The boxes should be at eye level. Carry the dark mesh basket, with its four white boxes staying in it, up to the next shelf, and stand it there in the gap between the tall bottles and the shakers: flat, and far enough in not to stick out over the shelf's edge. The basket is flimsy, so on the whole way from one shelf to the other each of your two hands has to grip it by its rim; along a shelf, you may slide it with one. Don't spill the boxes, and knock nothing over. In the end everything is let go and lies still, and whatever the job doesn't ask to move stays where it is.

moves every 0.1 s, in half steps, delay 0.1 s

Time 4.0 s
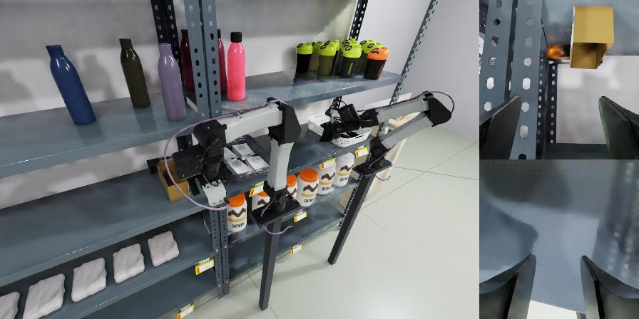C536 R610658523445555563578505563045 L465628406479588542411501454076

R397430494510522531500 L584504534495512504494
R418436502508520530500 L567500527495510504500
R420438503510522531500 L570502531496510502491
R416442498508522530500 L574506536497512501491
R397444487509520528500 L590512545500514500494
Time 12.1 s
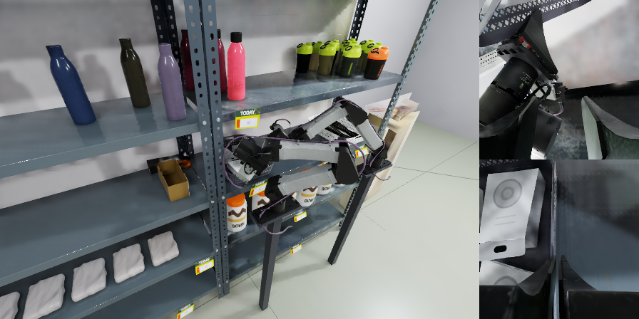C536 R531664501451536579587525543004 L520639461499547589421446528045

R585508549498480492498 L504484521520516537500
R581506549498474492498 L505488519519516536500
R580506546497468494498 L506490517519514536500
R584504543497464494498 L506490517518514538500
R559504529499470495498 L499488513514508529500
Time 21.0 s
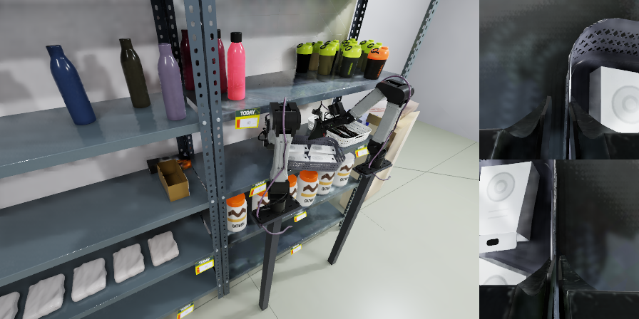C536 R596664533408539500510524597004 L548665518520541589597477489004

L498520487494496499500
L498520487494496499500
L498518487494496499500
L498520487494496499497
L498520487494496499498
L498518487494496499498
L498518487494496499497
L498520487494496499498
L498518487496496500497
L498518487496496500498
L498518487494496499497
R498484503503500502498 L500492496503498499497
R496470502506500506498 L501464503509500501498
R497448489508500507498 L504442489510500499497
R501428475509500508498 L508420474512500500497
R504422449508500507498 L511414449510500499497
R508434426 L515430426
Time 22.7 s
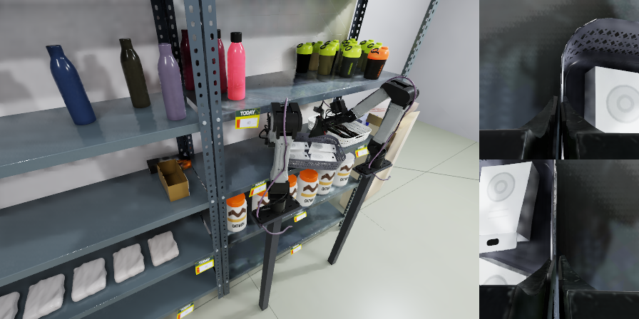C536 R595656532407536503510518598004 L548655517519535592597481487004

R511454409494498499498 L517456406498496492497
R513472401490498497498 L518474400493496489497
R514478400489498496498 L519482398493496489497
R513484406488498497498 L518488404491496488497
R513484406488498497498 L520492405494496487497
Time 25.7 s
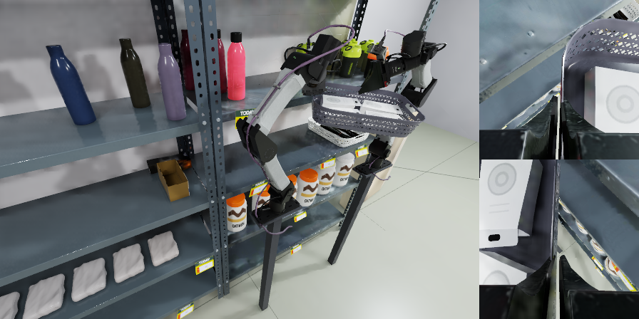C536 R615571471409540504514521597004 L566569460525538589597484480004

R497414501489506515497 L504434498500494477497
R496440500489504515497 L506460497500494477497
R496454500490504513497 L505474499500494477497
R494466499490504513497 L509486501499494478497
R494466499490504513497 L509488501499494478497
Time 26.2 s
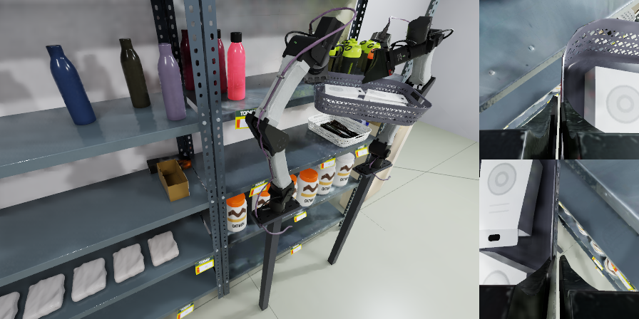C536 R615565471409541504514521597004 L566563460525538589597484479004

R494468499491504516497 L509488501499494478497
R492468498492504514497 L507488500499494478497
R492468498492504514497 L509488501499494478497
R492468498492504514497 L507488500499494478497
R492468498492504514497 L507488500499494478497
R492468498492504514497 L507488500499494478497
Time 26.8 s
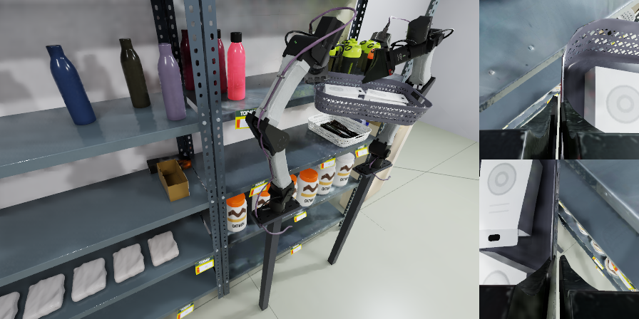C536 R615565471409541504514522597004 L566563460525539589597484479004

R491468499492504514497 L507488500499494478497
R493470500492504514497 L507488500501494478497
R494472499492502514497 L509488501501494478497
R494472499492502514497 L510490503500494479497
R494472499490502513497 L510490503499494478497
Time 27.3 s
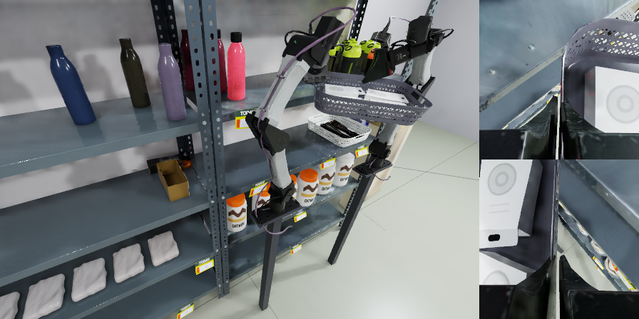C536 R615565471409540505514522597004 L566562460525539589596484479004

R494472499490502513497 L510490503500494479497
R494472499492502514497 L512490503500494479497
R494472499492502514497 L510490503500494479497
R494472499492502514497 L510490503500494479497
R494472499490502513497 L510490503500494479497
R494472499491502511497 L510490503500494479497
R494472499491502511497 L510490503500494479497
R494472499491502511497 L510490503500494479497
R492474498493502512497 L510488503499494481497
R490476497493502512497 L508488502500496484497
R490476497493502512497 L508486502502496485497
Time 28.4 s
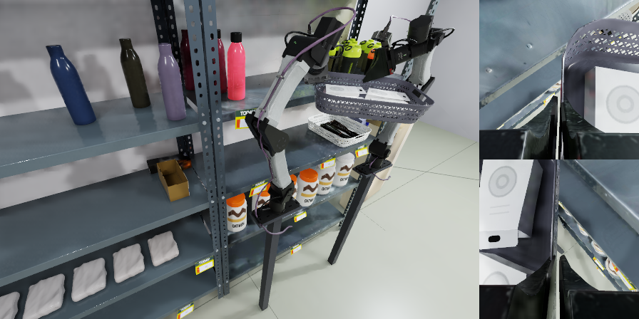C536 R615564471408540505515522596004 L566563460526539589596481480004

R490478497491502511497 L508486502502496485497
R485476505493502512497 L502486513502496485497
R479476516493502512497 L495486520503496488497
R468476532496500511497 L484484539504496489497
R460476542497498512497 L477482549507500492497
R454476548499492513498 L471478559509504496497
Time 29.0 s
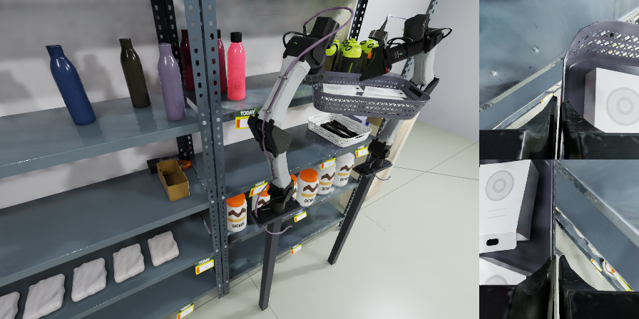C536 R612563477409540508518522596004 L563564465523540589596477486005

R449476553499490513497 L465478565512506500496
R459478539499490513497 L475478552511508502496
R461482540501488510497 L475480555511510504496
R458486545502490508497 L472484560510510503496
R452490555501490505497 L466486568509508505496
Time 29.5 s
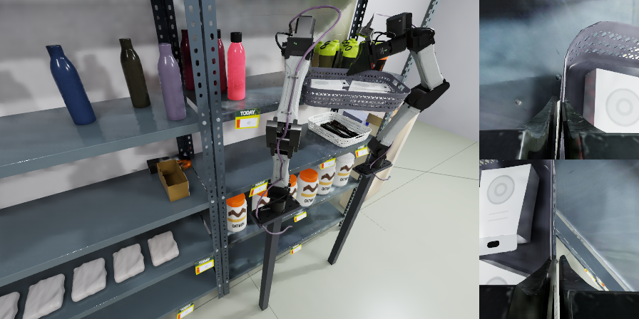C536 R603562490408537509518522596004 L554563477522539590596475487005

R452492560501490505497 L464486571509508505496
R453492558500488504497 L465484572508510507496
R454492556500488504497 L465484570508510507496
R454492556500488504497 L465486570508508507496
R454496556501488503497 L464490567506508506496
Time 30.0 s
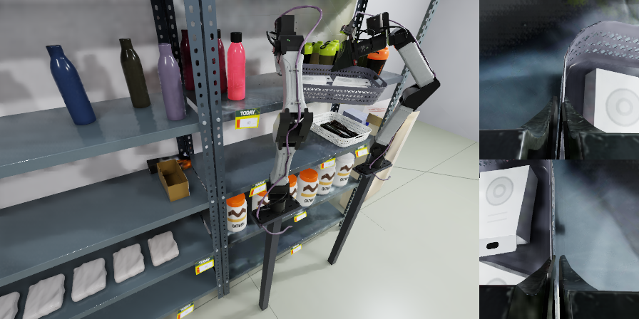C536 R592562505407536509518520596004 L544562492521538590596476488005

R455498555499488502497 L464492567506508506496
R455502557499490502497 L462498570504508505496
R457508558497490501497 L464502571501508505496
R461510556496490500497 L467506569501508505496
R467524550493490496497 L473522563498508503496
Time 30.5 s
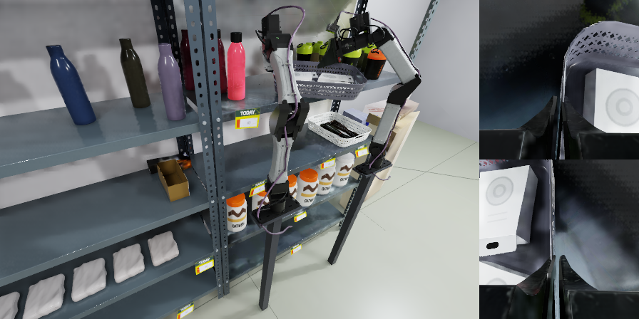C536 R582562520407535510517518597004 L534562507520536591597477488005

R473540542488490493497 L477540552492508502496
R488550525487492490497 L489548535490510501496
R495552513487492490497 L497552526490510501496
R502544501489492491497 L504542514490510501496
R506530494491492492497 L508526502494508503496
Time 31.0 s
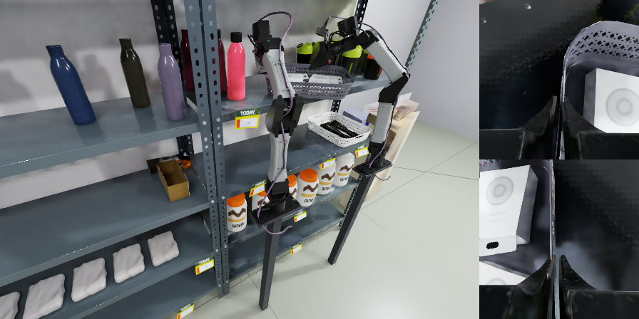C536 R577568529408538508517521596004 L529569515520539590596475489005

R510516487493492496497 L512510495497510505536
R511516485493492496497 L512510495497510505536
R511518488494494494497 L511514493495510504527
R513516489494496494498 L512520491493510505500
R514516487494496494498 L513522489490510506500
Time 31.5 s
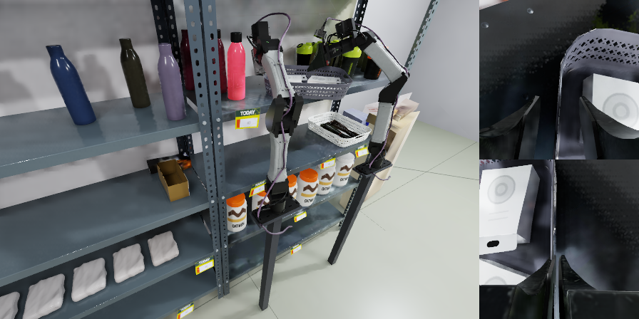C536 R577568528407537506515521596004 L529567516520536591596475489040

R514516487494496494498 L512524486488510505500
R514516487494496494498 L512526486488510505500
R516516488494496494498 L512512479494508506500
R516516488494496494498 L511500472498508508500
R516514488494496494498 L511480460507506511500
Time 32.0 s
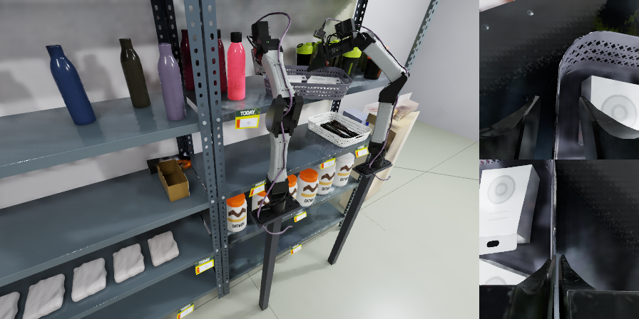C536 R576569528407537505514522596004 L529567516520535591596475489040

R519512488497498494498 L509460448514504512500
R519512488497498494498 L507444432522504515500
R520512489497498494498 L502432428525502517500
R520512489497498494498 L503442426522502515500
R519512488497498494498 L509452429519504515500
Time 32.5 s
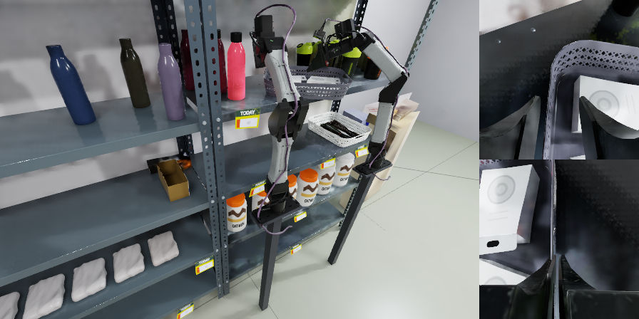C536 R576569528407537505514522596004 L528554507516520597598482488040

R522512494497504494498 L519472430513504514500
R524510502497512494498 L528482431508504514500
R528510511495528493498 L543490433505504515500
R531508522497542494498 L553498436503500515500
R531504530499552495498 L564512437500498516500
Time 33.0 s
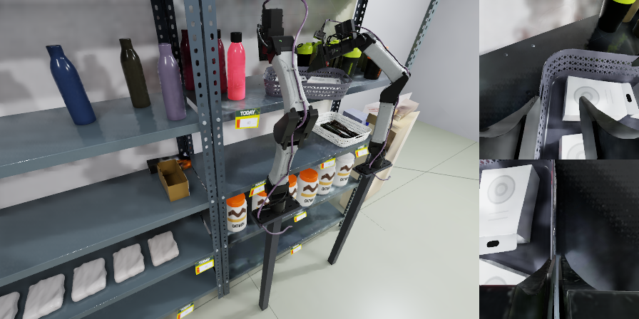C536 R577569528408538509519524595004 L534545495516508598598487485040

R533504540498560496498 L561520438497494517500
R528504539498550496498 L529526457494490515500
R527504541499552497498 L520530456494486515500
R527504541499556497498 L521538452491484516500
R525502533499548497497 L523540460488488516500
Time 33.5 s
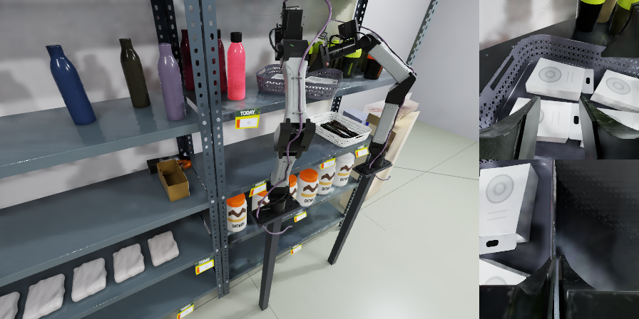C536 R578569531413539530541524588004 L548544485518504598598490483040

R528502532499552497498 L512534447492486518500
R528502535499554497498 L498540443492482518500
R529502533499548497498 L501544450489488519500
R530502531499550497498 L489540455491486520500
R530502531499550497498 L481540461491484520500
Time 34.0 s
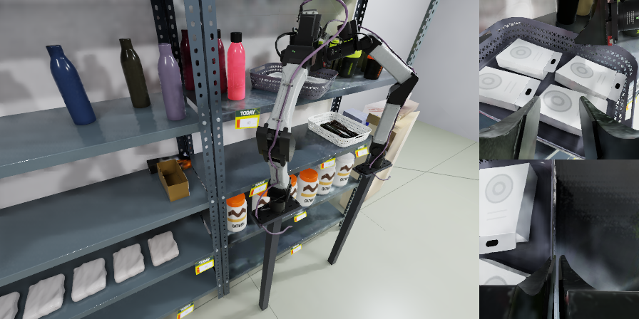C536 R578569532421539547558524578004 L555544476517501599598491483040

R528502528499548497498 L491546463490490522500
R526502527499540497498 L486542471490490522500
R525502528499540497498 L479538476490488522500
R523502529499540497498 L482536478492490523500
R519502527499540497498 L487540479491492525500
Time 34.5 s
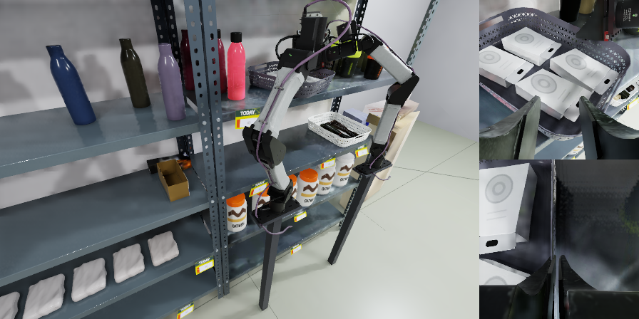C536 R579569533430539560570524567004 L557545470516501599598491484040

R518502524499538497498 L487540479491494525500
R520500525501536498498 L483536481492492523500
R518502524502546497498 L482534487492492523500
R517500523502556497498 L482534492491494525500
R518502524501550498498 L484532496492494526500
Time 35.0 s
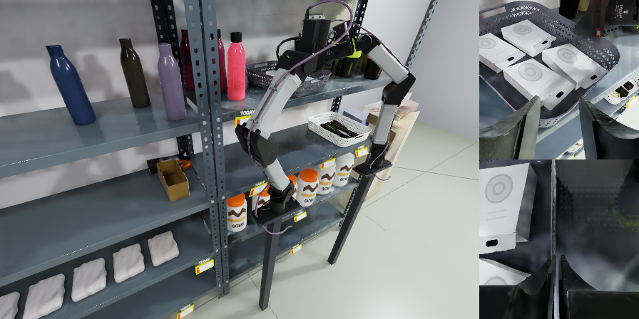C536 R577569532440539569580523556004 L557546467514501599599491486040

R526504527501540498498 L487532495492498526500
R539502529501530498498 L489532496491498525500
R538502526502524497498 L490530494491500525500
R531500522502520497498 L490530494492500526500
R529500521502518497498 L491530492492500526500
